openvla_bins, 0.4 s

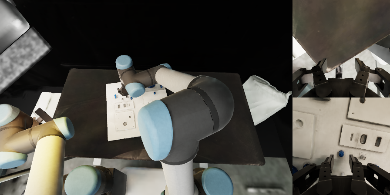R -95 -19 971, 2 49 87, -94 30 -15, 33. L -452 196 761, 2 49 87, 80 51 -30, 58. Camera 894, -2 -49 -87

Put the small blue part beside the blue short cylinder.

128 135 140 127 136 142 98 128 128 128 128 128 128 173
